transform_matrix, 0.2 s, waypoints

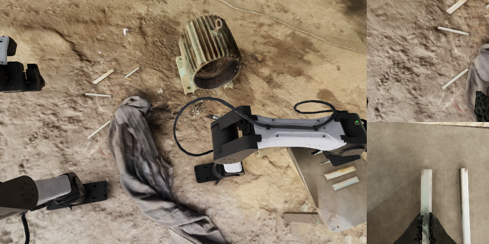R -20 -570 248, 8 -60 -79, -99 -13 0, 8. L 272 307 320, 46 0 -89, -1 -100 -1, 94. Camera -103 -22 778, 40 -16 -90, -18 -98 10
right matrix: 0.106 -0.991 0.082 -0.020 -0.785 -0.134 -0.605 -0.570 0.610 0.000 -0.792 0.248; gripper: 0.008
left matrix: 0.887 -0.010 0.462 0.272 -0.013 -1.000 0.004 0.307 0.462 -0.010 -0.887 0.320; gripper: 0.094

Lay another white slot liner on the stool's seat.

right matrix: 0.075 -0.995 0.064 -0.024 -0.771 -0.099 -0.629 -0.573 0.632 -0.002 -0.775 0.247; gripper: 0.000
left matrix: 0.887 -0.011 0.462 0.272 -0.014 -1.000 0.004 0.307 0.462 -0.010 -0.887 0.320
